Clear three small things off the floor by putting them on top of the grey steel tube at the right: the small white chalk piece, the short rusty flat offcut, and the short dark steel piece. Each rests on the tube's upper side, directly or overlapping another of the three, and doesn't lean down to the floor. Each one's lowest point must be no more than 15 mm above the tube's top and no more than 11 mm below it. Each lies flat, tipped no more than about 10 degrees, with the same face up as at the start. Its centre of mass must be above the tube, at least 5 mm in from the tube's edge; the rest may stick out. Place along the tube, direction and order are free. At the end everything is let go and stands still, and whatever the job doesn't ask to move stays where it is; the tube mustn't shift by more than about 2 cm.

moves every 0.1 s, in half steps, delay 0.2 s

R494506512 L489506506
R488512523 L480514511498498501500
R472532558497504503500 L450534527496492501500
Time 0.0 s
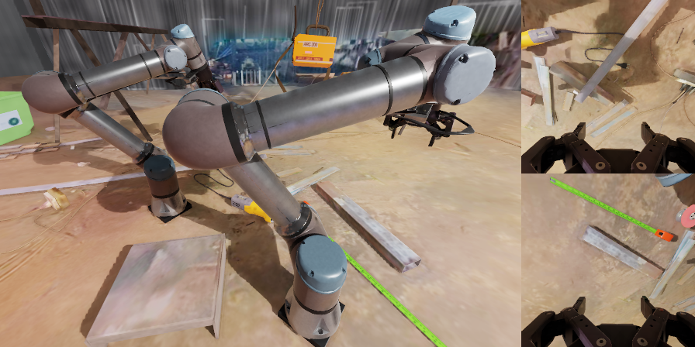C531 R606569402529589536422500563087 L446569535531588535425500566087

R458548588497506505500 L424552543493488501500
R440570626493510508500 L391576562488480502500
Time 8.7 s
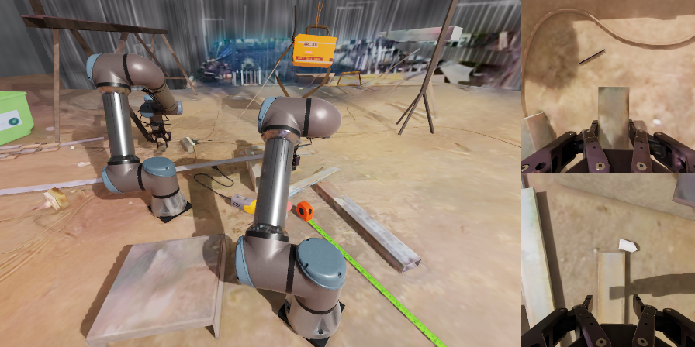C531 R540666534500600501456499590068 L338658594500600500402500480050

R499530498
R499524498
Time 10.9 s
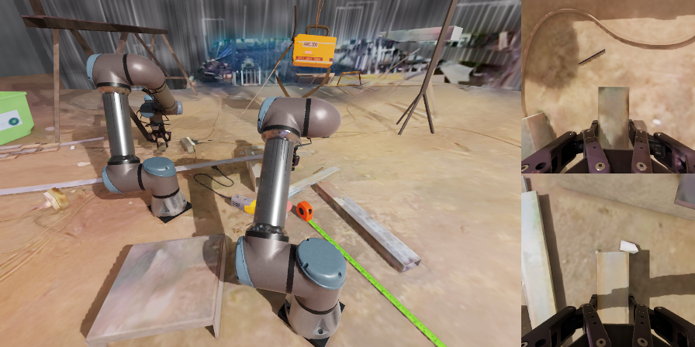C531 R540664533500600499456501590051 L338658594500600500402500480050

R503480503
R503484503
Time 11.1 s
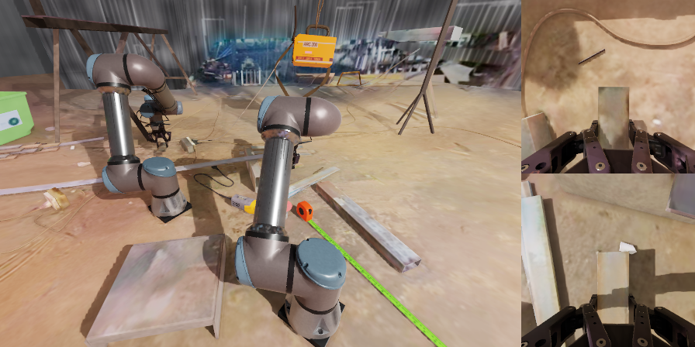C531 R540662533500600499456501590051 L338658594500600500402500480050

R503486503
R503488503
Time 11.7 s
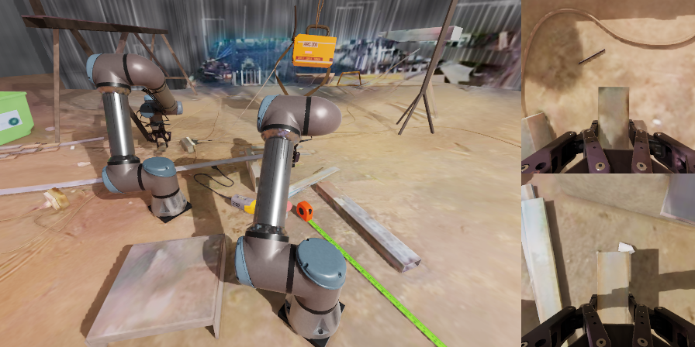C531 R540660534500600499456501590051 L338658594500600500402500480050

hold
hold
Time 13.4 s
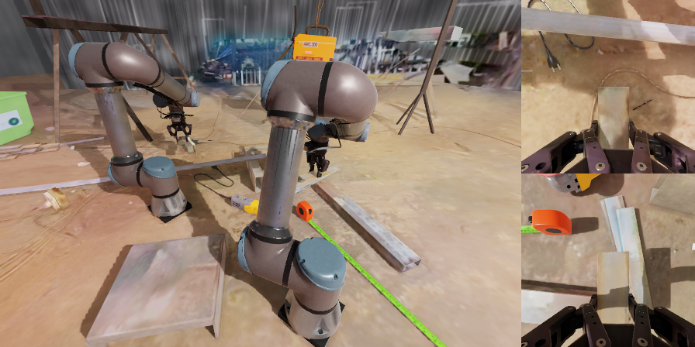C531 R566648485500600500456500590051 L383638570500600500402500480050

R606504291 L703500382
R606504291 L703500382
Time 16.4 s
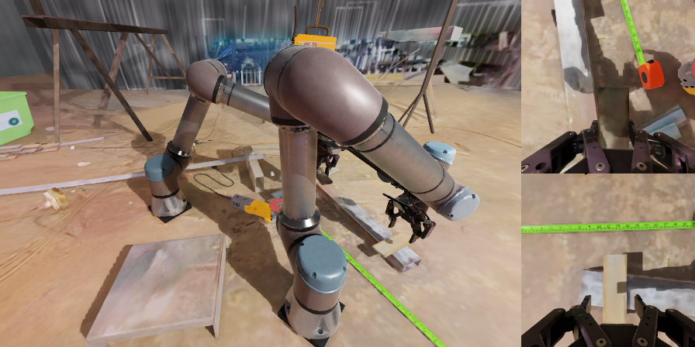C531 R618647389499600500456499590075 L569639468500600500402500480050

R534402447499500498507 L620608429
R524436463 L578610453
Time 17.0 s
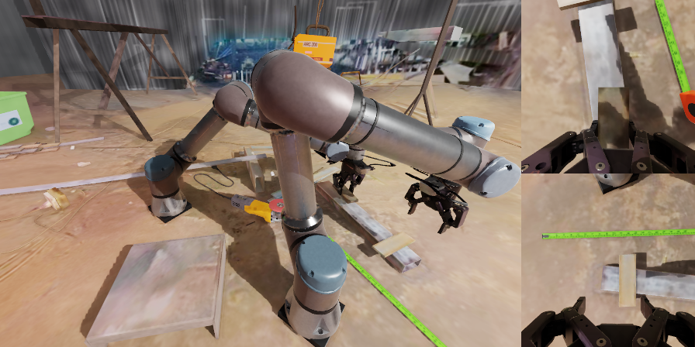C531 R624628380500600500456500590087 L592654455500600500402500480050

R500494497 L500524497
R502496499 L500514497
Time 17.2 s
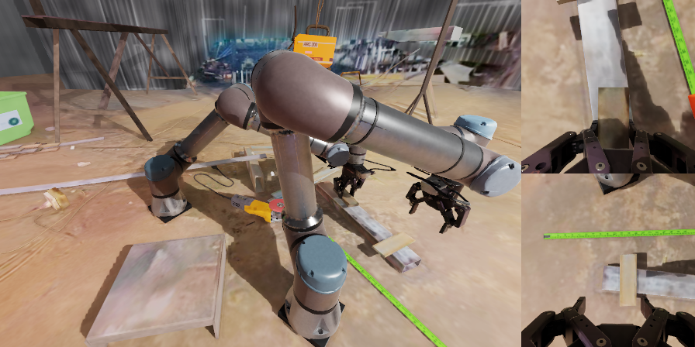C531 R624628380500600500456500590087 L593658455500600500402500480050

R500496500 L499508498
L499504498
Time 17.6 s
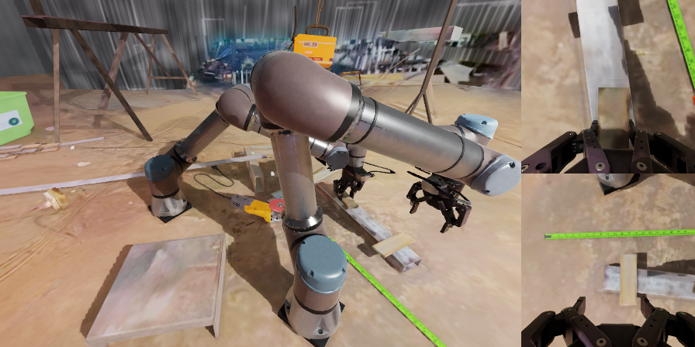C531 R624627379500600500456500590087 L593660455500600500402500480050

hold
hold
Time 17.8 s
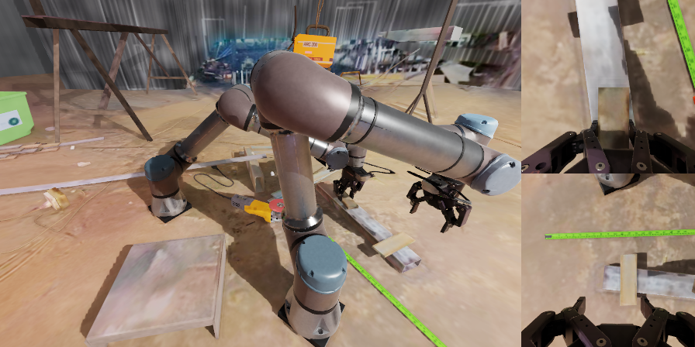C531 R624627379500600500456500590087 L593660454500600500402500480050

hold
L500500500500500500520
L500500500500500500520
L500500500500500500520
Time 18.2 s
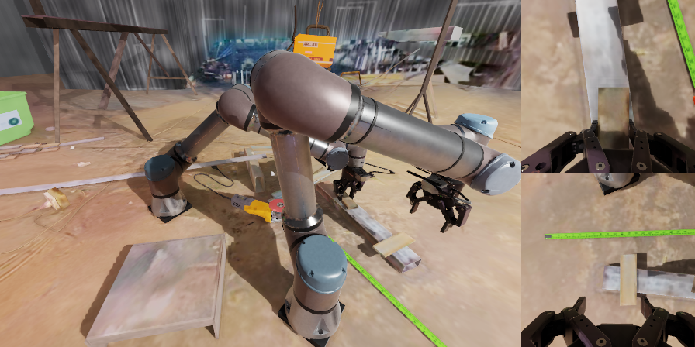C531 R624627380500600500456500590087 L593660454500600500402500480050

L500500500500500500520
L500500500500500500514
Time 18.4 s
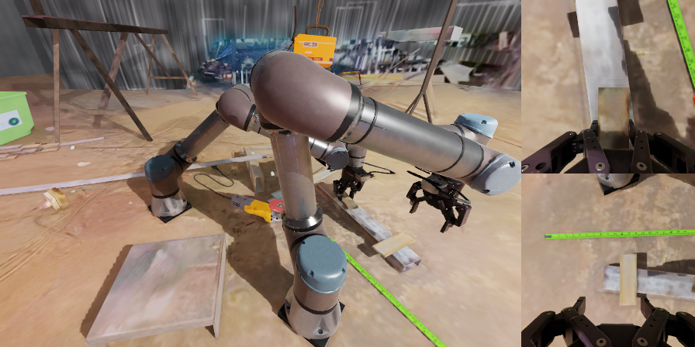C531 R624627380500600500456500590087 L593660454500600500402500480053

hold
hold
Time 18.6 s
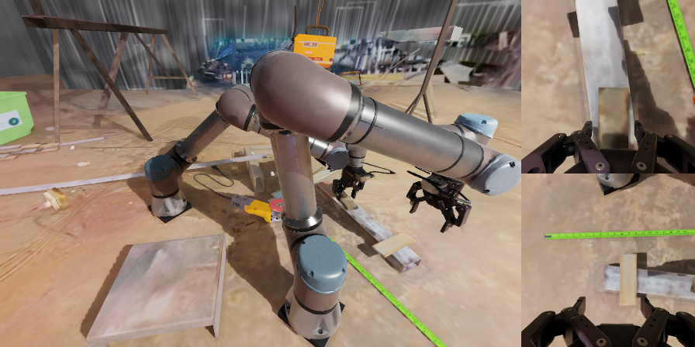C531 R624627380500600500456500590087 L593660454500600500402500480070

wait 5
L500488500
L500476500
L490452510
L481430521
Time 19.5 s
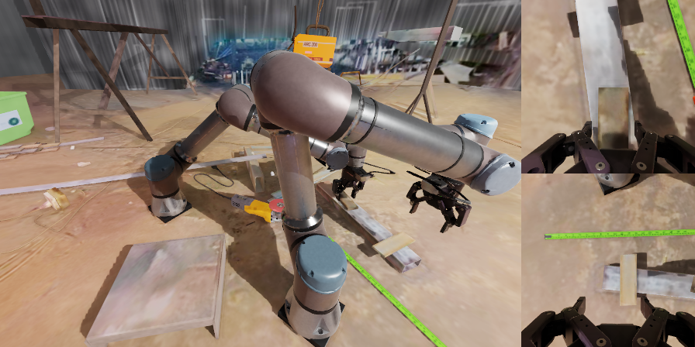C531 R624627380500600500456500590087 L593660454500600500402500480070

L446424554
L413428586
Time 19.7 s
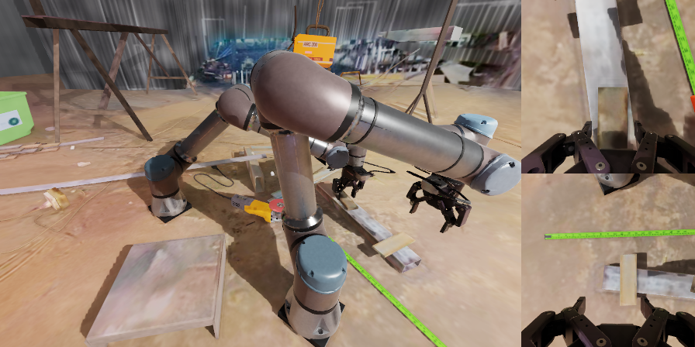C531 R624627380500600500456500590087 L592658455500600500402500480070

L380446615503500500500
L358460636506502501500
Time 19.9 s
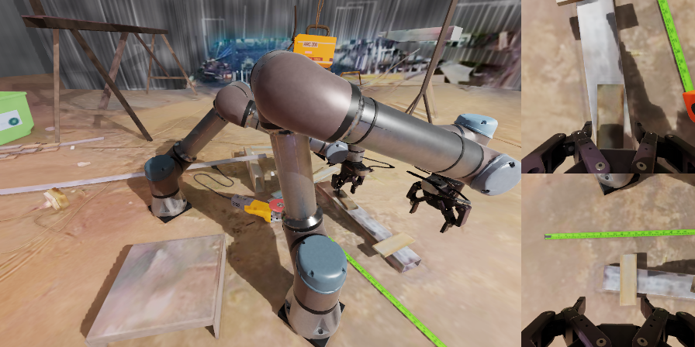C531 R624627380500600500456500590087 L589652458500600500402500480070

L343476650511502501489
L335486656517502502489
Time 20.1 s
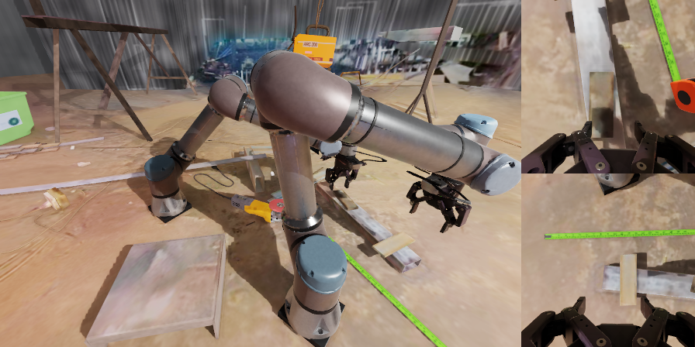C531 R624627380500600500456500590087 L584650463500600501402500480070

L331492660521502504481
L329494661524502504482
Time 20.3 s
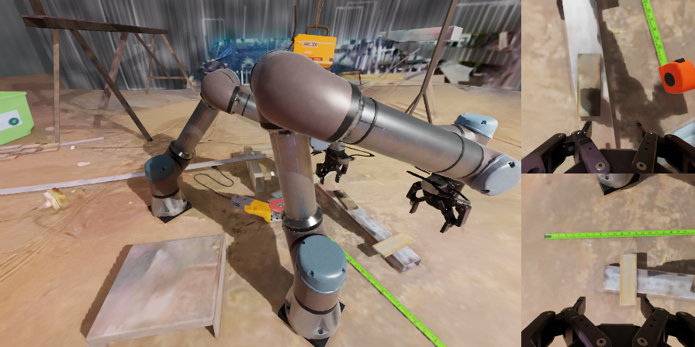C531 R624627380500600500456500590087 L575648472499600502402500480070

L328496662525502506484
L328496662527504504485
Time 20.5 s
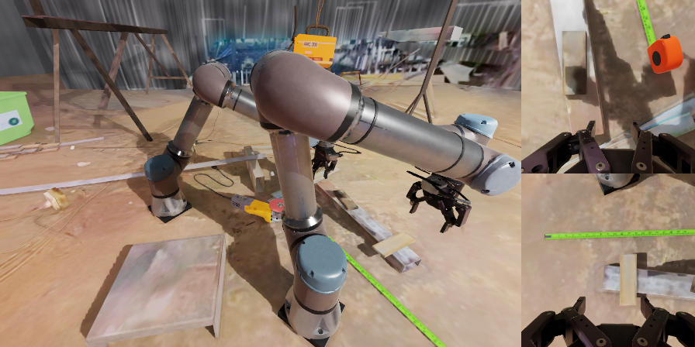C531 R624627380500600500456500590087 L565648481499600507402500480059

L329498661525504506485
L329498661525504506485
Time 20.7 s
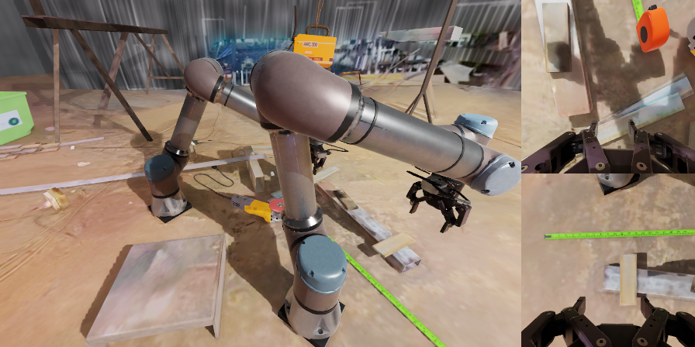C531 R624627380500600500456500590087 L554648491498599512402500481051

L332504658522502505492
L334510657521502504493
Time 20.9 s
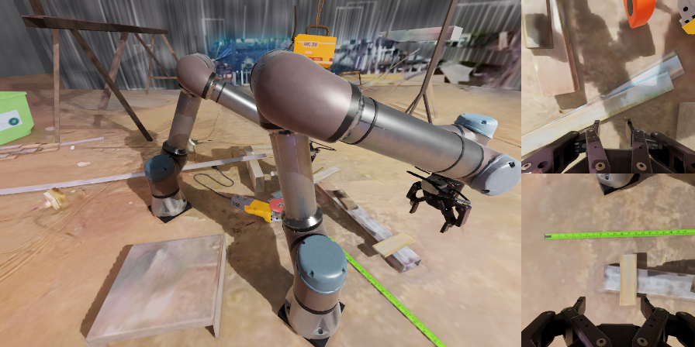C531 R624627380500600500456500590087 L544648501497598517402500482044

L355524635515502503500
L375534616511502501500
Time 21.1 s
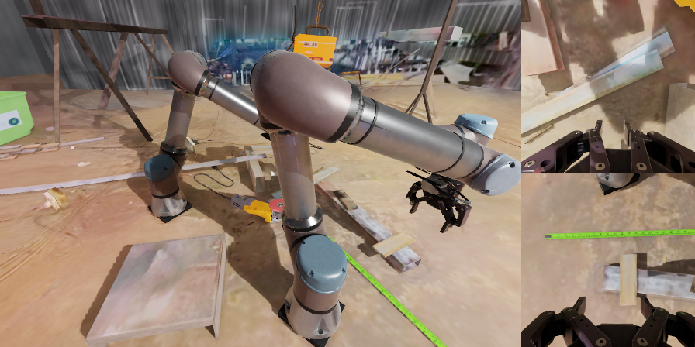C531 R624627380500600500456500590087 L534648510496597522402500482037

L413542580
L443546551
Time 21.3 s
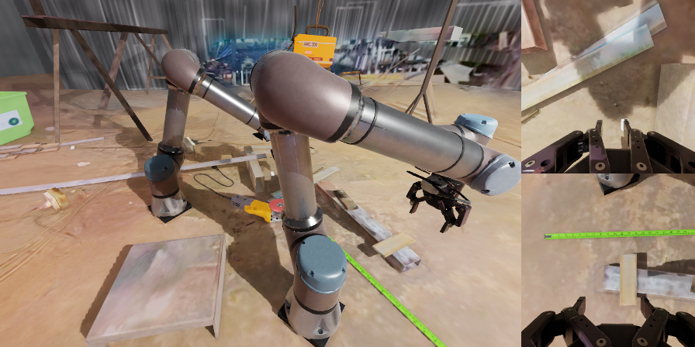C531 R624627380500600500456500590087 L525649519495597525402500482036

L469534528
L484524515
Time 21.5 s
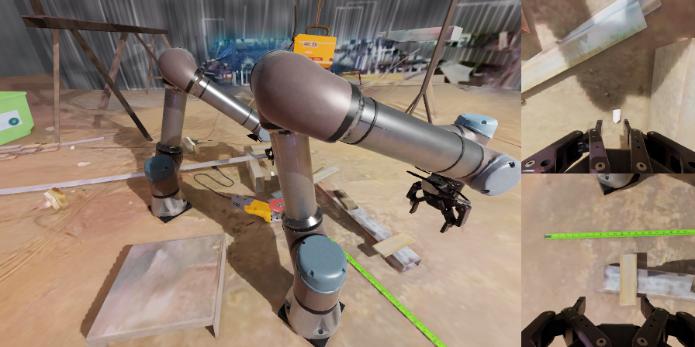C531 R624627380500600500456500590087 L519652525495596527401500483036

L491516508
L495508507
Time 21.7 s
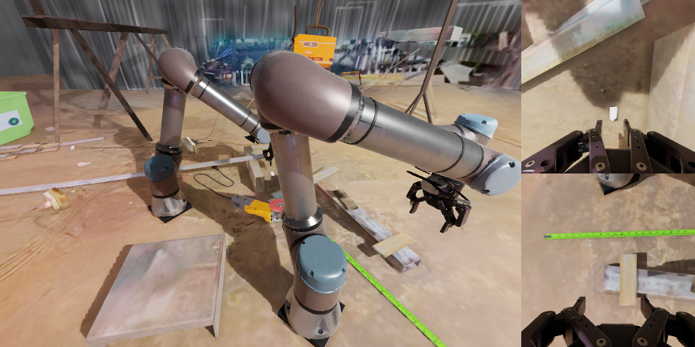C531 R624627380500600500456500590087 L517654526495596527401500483036

L497504503
L498502504
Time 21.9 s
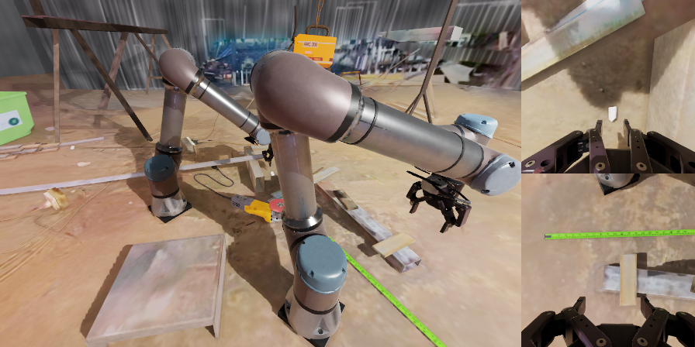C531 R624627380500600500456500590087 L516655527495596527401500483036

hold
hold
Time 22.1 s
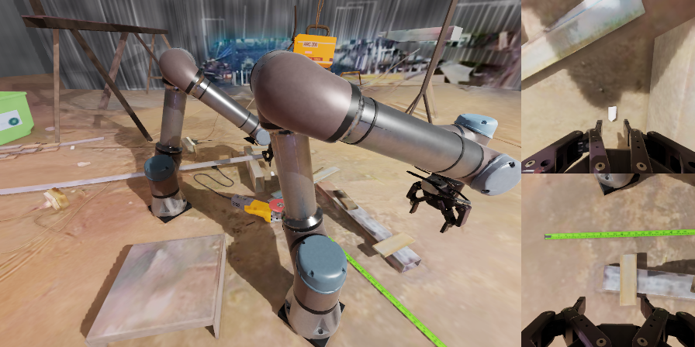C531 R624627380500600500456500590087 L516655527495596528401500483036

hold
hold
hold
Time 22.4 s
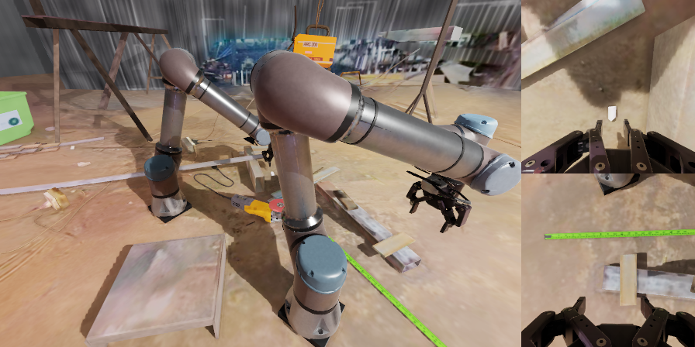C531 R624627380500600500456500590087 L516655527495596528401500483036

hold
L500514500
L500526503
L498556510
L494582518
L495584519
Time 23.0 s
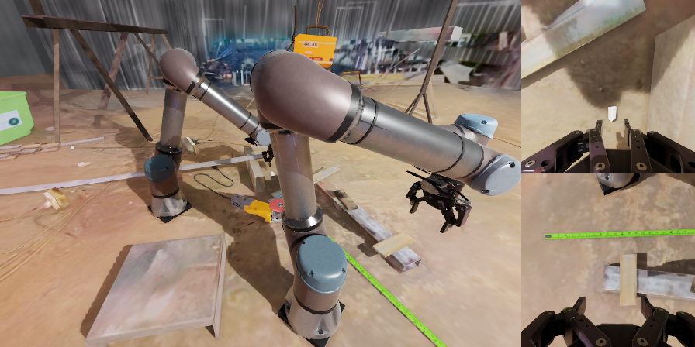C531 R624627380500600500456500590087 L516656528495596528401500483036

L494576518
L496558514
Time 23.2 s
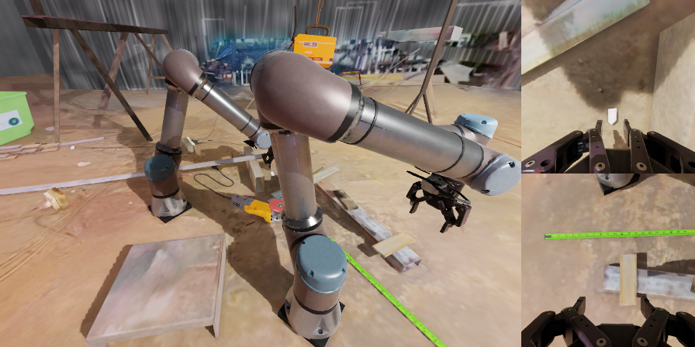C531 R624627380500600500456500590087 L516661529495596528401500483036

L496544511
L498528507
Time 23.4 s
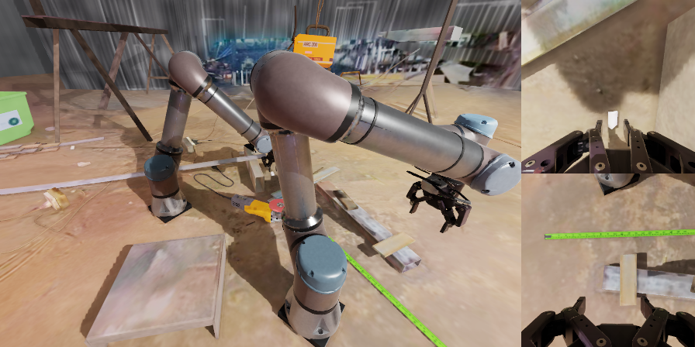C531 R624627380500600500456500590087 L515666530495596528401500483036

L498518504
L498510501
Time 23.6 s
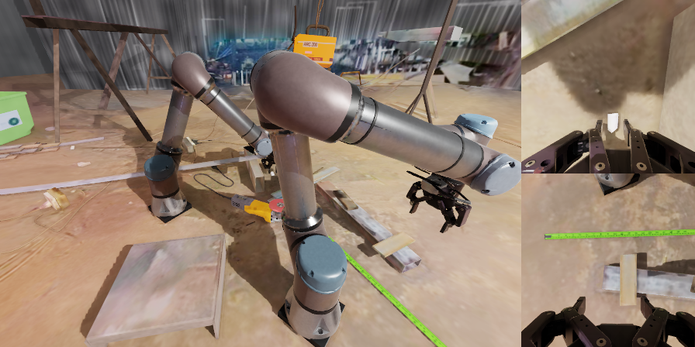C531 R624627380500600500456500590087 L515668530495596528401500483036

L498506501
L500502500500498500464
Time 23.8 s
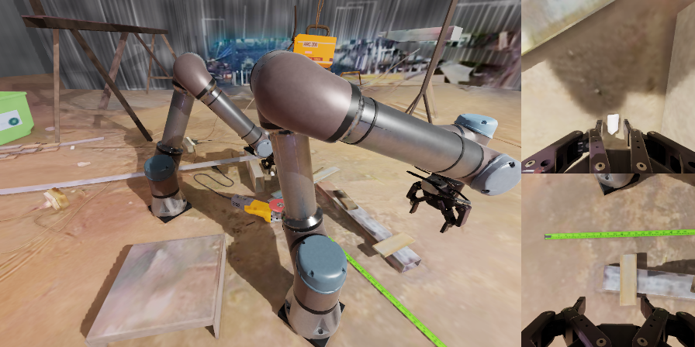C531 R624627380500600500456500590087 L515670531495596528401500483036

L500502500500498500464
L500500500500498500464
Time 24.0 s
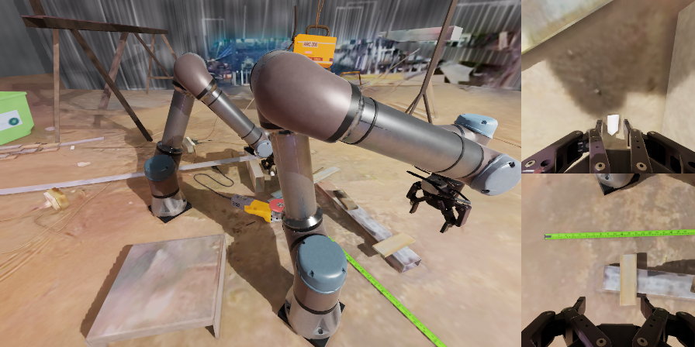C531 R624627380500600500456500590087 L515670531495596528401500483036

hold
L500500500500500500479
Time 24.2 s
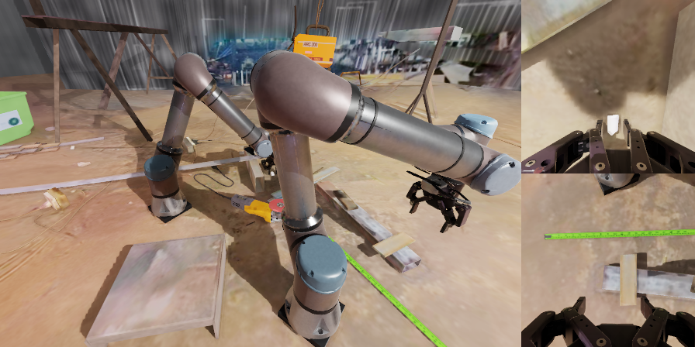C531 R624627380500600500456500590087 L515670531495596528401500483029

L500500500500500500484
L500500500500500500484
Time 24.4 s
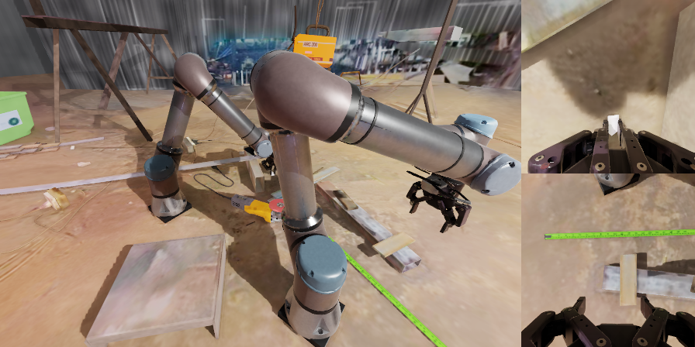C531 R624627380500600500456500590087 L515670531495596528402500482016

L500500500500500500484
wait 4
L500490497
L501480494
L503454487
L505428481
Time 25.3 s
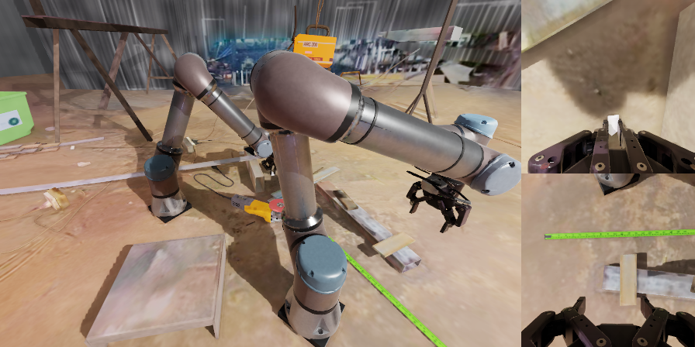C531 R624627380500600500456500590087 L515670531495596528402500482016

L505424478
L506426479
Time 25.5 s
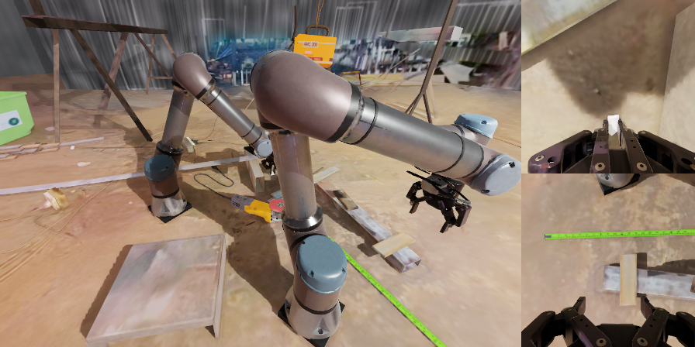C531 R624627380500600500456500590087 L515668530495596528402500482016

L505446483
L502464490
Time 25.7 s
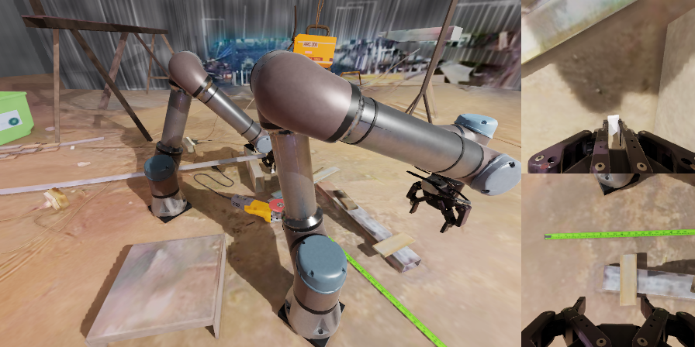C531 R624627380500600500456500590087 L515664529495596528402500482016

L502480493
L502488496
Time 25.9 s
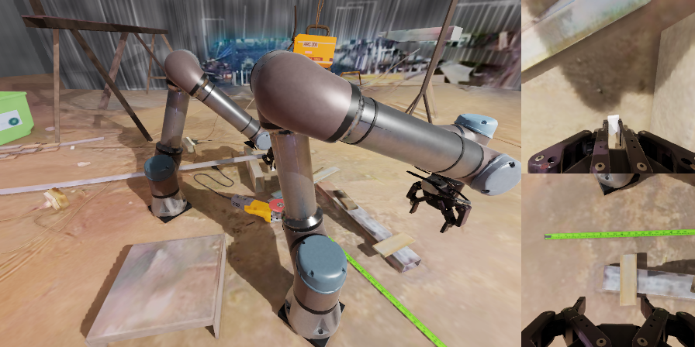C531 R624627380500600500456500590087 L515660528495596528402500482016

L502492499
L502494499
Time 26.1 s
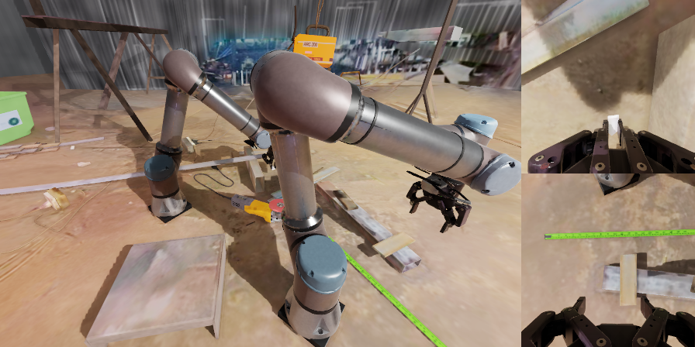C531 R624627380500600500456500590087 L515659528495596528402500482016

L502496499
hold
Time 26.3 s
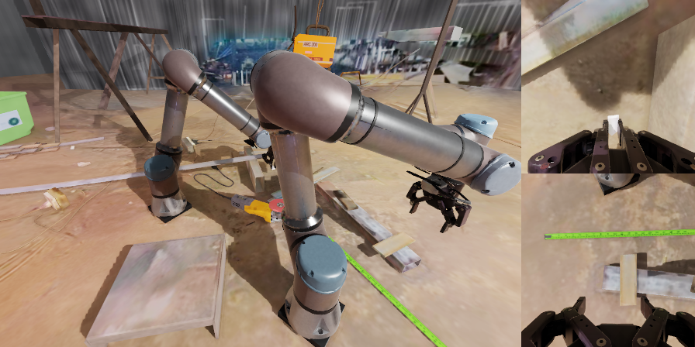C531 R624627380500600500456500590087 L515659528495596528402500482016

hold
hold
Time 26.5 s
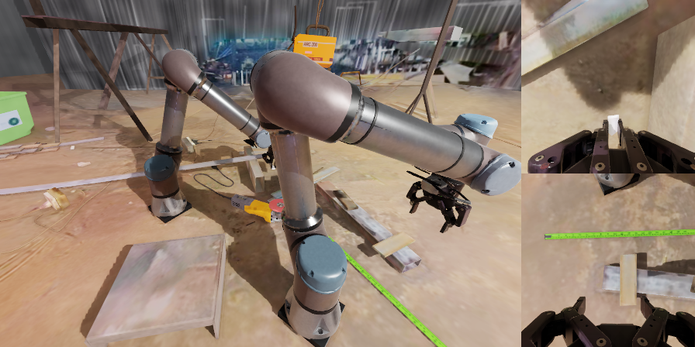C531 R624627380500600500456500590087 L516658528495596528402500482016

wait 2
L509492495
L517482489
L546462471
L572442452
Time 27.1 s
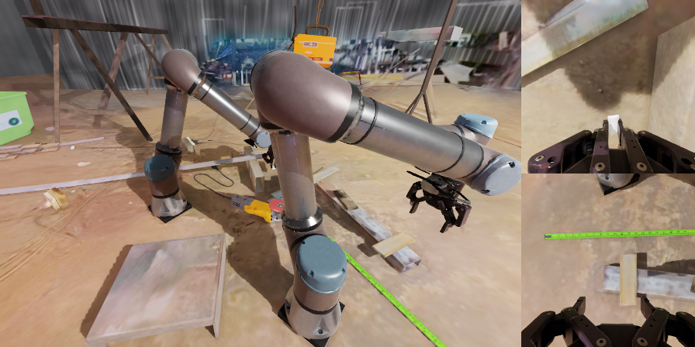C531 R624627380500600500456500590087 L516658527495596528402500482016

L612436428
L644436407
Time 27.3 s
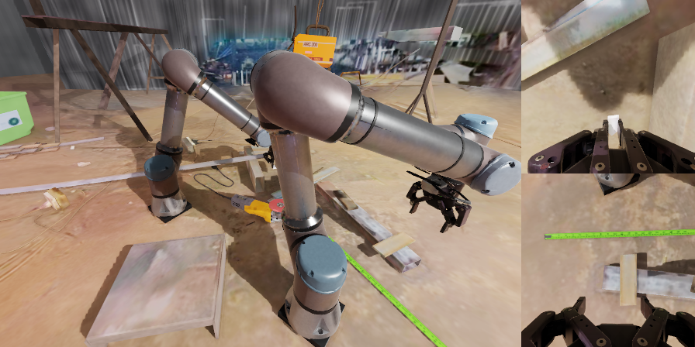C531 R624627380500600500456500590087 L518656526495596528402500482016

L668452390
L682466379
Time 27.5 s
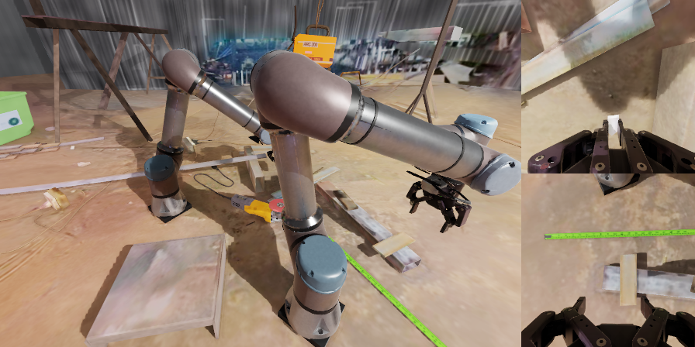C531 R624627380500600500456500590087 L524652522495596528402500482016

L692482371
L695492369
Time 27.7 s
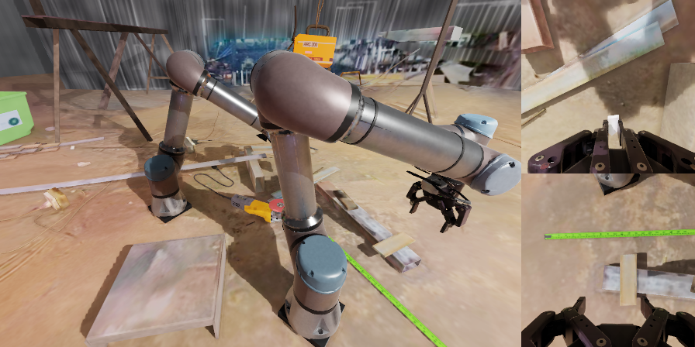C531 R624627380500600500456500590087 L534648516495596528402500482016

L697504369
L697512369
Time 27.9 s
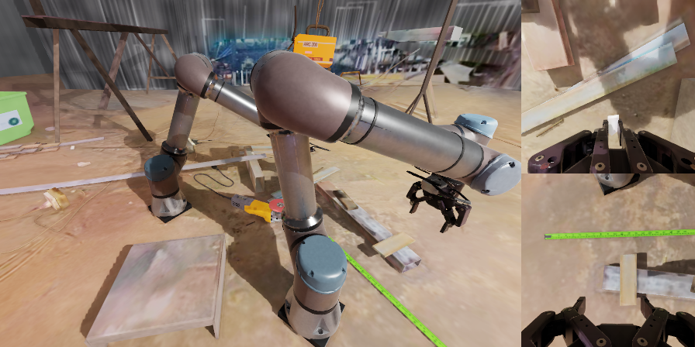C531 R624627380500600500456500590087 L549646507495596528402500482016

L681532380
L663550389
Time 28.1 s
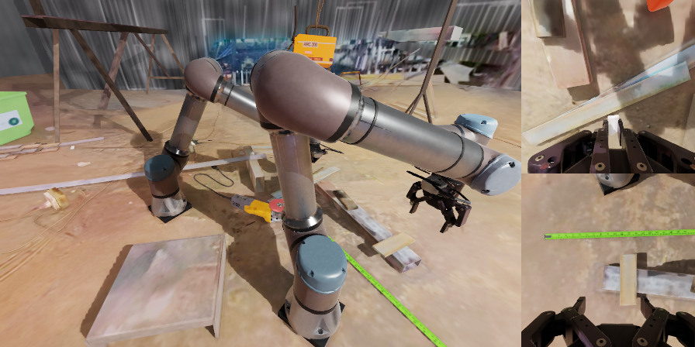C531 R624627380500600500456500590087 L558646501495596528402500482016

L620566419
L582576442
